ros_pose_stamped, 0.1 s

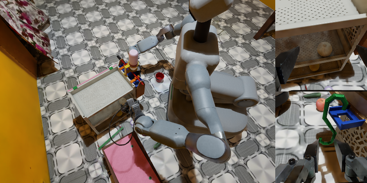R 343 -53 181, -31 82 -49, 88 44 18, 25. L 365 250 398, 50 -67 -56, -80 -60 0, 87. Camera 208 707 1366, 9 -49 -87, -98 -18 0
right_pose: {position: {x: 0.3432, y: -0.0530, z: 0.1810}, orientation: {x: -0.415, y: -0.757, z: -0.330, w: 0.382}}
right_gripper: {position: 0.0254}
left_pose: {position: {x: 0.3655, y: 0.2501, z: 0.3982}, orientation: {x: 0.789, y: -0.396, z: 0.420, w: 0.211}}
left_gripper: {position: 0.0868}

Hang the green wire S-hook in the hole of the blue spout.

right_pose: {position: {x: 0.3478, y: -0.0532, z: 0.1786}, orientation: {x: -0.415, y: -0.758, z: -0.329, w: 0.381}}
right_gripper: {position: 0.0000}
left_pose: {position: {x: 0.3654, y: 0.2503, z: 0.3983}, orientation: {x: 0.789, y: -0.396, z: 0.420, w: 0.211}}
left_gripper: {position: 0.0879}
